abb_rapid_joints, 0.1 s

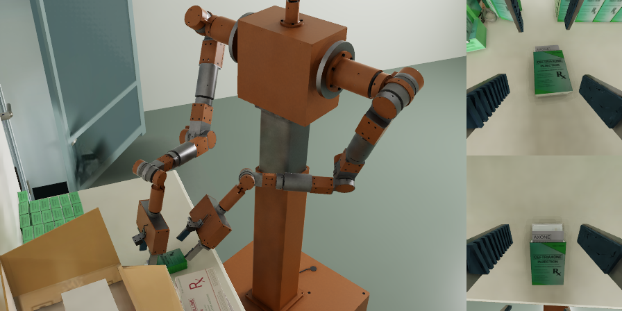R joints 127 -110 -92 -61 -21 89 32, 511 -116 83, 20 -8 -98, -37 -93 0, 78. L joints -74 -112 142 -86 46 52 -28, 402 -61 83, 64 -32 -70, -45 -89 0, 84. Torso joints 229. Base. Camera 1227 919 1303, -60 -56 -56, -68 73 0
T_ROB_R: MoveAbsJ [127.2,-109.7,-91.9,-60.8,-21.2,89.4,32.2], vmax, fine, tool0;
T_ROB_R: g_MoveTo 78.3;
T_ROB_L: MoveAbsJ [-74.2,-112.4,142.1,-86.3,46.3,52.1,-28.3], vmax, fine, tool0;
T_ROB_L: g_MoveTo 83.5;
Set_torso [229.0];
Set_base [0.0,0.0,0.0];

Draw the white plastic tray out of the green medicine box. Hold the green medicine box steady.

T_ROB_R: MoveAbsJ [127.1,-109.3,-92.3,-60.3,-20.7,88.7,32.4], vmax, fine, tool0;
T_ROB_L: MoveAbsJ [-74.5,-113.1,142.4,-84.1,47.9,51.9,-31.5], vmax, fine, tool0;
T_ROB_L: g_MoveTo 82.2;
